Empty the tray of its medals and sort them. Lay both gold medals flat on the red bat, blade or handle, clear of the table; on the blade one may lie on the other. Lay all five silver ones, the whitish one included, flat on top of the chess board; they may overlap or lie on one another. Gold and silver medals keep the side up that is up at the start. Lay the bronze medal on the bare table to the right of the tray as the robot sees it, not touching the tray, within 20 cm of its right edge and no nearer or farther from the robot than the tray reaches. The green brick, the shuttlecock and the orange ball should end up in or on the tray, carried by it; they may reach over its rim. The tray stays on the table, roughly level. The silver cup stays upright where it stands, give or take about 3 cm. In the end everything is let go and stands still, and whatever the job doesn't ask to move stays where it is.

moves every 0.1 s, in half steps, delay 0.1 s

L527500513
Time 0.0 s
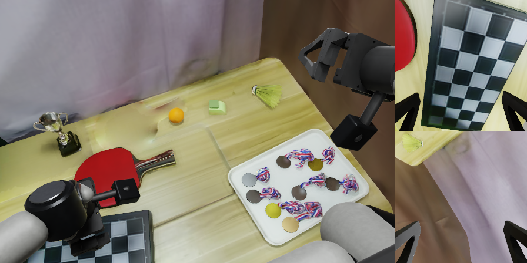C557 R544596343467561572410457495089e612624269 L442673303500600499539499408089e412585237

L557502524
L595506543501512498500
L611508550501520498500
L622512550499526497494e532530617
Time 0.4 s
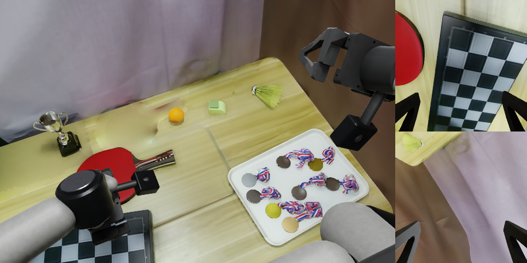C557 R544596343467561572410457495089e612624269 L456674310499600500535500406089e414591249

L620510554501528498494e544520618
L622510557503530499489
L623510558503532499493
L622518550500530500489
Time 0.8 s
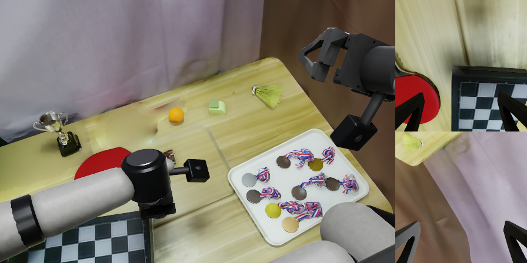C557 R544596343467561572410457495089e612624269 L479676322501600501516501401076e423597270

L622518550498530499493
L625520549498532499488
L625520548500534500492
L624524545500534500491
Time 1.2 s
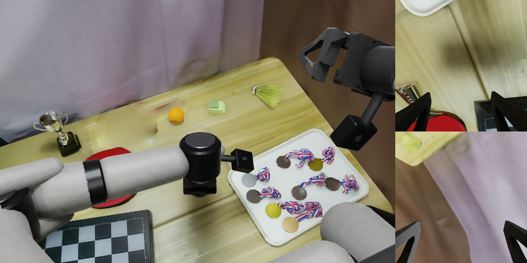C557 R544596343467561572410457495089e612624269 L502680333501600501497501400060e439602287

L622526546500534500500
L616530544500536500500
L615534537498538499500
L600536531498532499500
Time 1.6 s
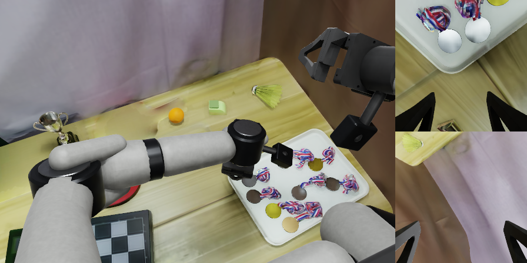C557 R544596343467561572410457495089e612624269 L524686344501600502472502404056e457605297

L585536524498528499500
L561540514498520499500
L543540507497512501500
L523526501499506502500
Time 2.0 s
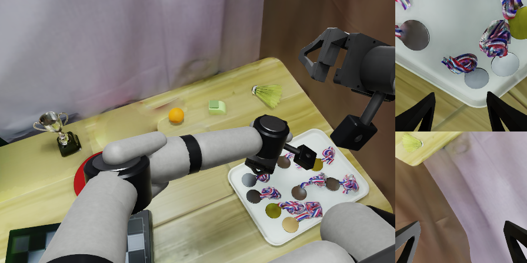C557 R544596343467561572410457495089e612624269 L536694349502600501460502409056e469609300

L512508496
L506500496
L503498497
L503500497
L503500497
hold
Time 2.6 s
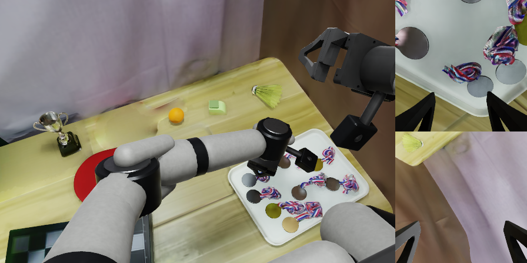C557 R544596343467561572410457495089e612624269 L537696349501600501459501409056e471611300

hold
hold
hold
L502522496500488500500
L501546492500476500500
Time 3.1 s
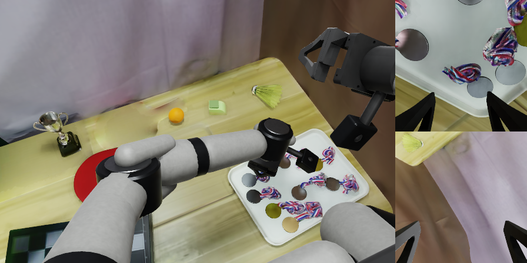C557 R544596343467561572410457495089e612624269 L538696348501600501461501408056e472612299

L504552491499482497500
L502542494
L504526502
L506516502
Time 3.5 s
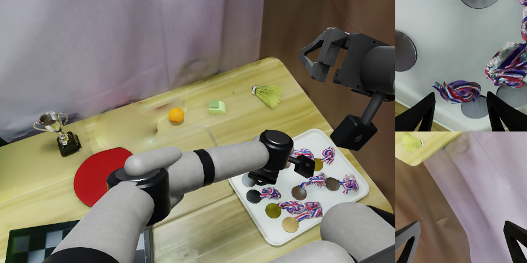C557 R544596343467561572410457495089e612624269 L537705347501600500469500405056e474617298

L504508502500502500495
L501506503502502501495
L500504500502500501491
L502502501501500498491
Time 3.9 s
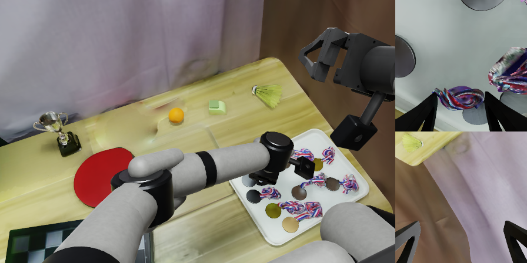C557 R544596343467561572410457495089e612624269 L538706347501600500468500405048e475618298

L501500503501500498491
L499498502500498500491
L502480501500500500491
L500462500500500500491
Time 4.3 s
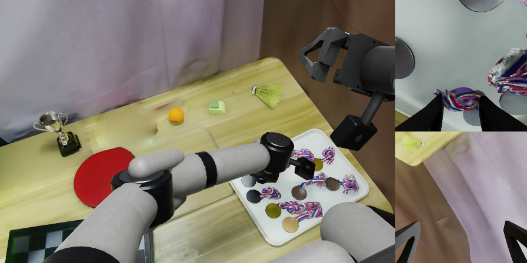C557 R544596343467561572410457495089e612624269 L538706347501600501467501405033e475616298

L497448501500500500491
L497444501498498499491
L490468502497498501495
L492490499497498501495
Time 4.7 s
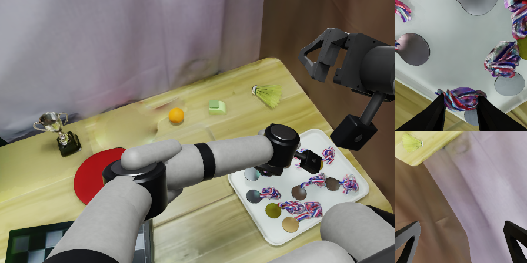C557 R544596343467561572410457495089e612624269 L539696348501600503466503406032e473613299

L495500496498498499495
L497500497498498499505
hold
hold
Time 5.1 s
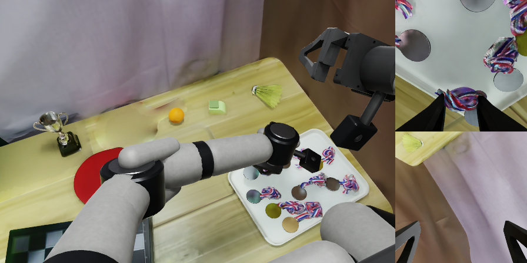C557 R544596343467561572410457495089e612624269 L538696348501600502467502406032e469611299

hold
L464484487
L428466475
L387464470
L364472468
L357478463
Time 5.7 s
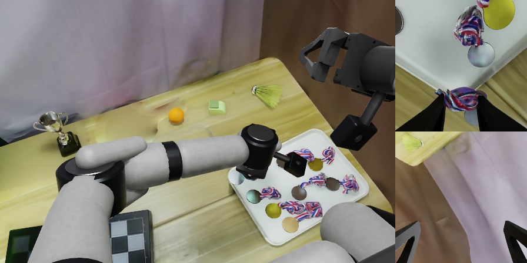C557 R544596343467561572410457495089e612624269 L521689339502600500466501406032e454605295

L361478464
L363482460
L363484460
L362488458
